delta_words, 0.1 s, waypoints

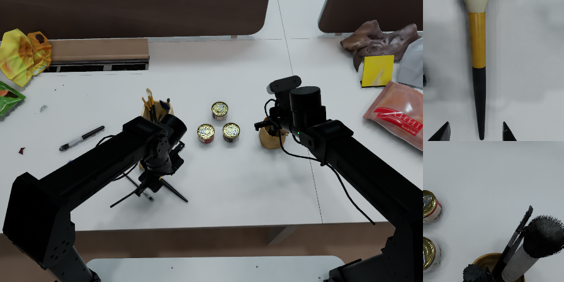R 170 705 448, -24 67 70, 96 3 29, 6. L -127 785 285, 1 100 -1, 63 0 78, 37. Camera 849, 0 89 45, 100 0 0

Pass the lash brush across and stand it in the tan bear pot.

R down 9 away 2 tipnear 1 cw 1 close 4 L down 1 away 1 tipaway 0 open 1
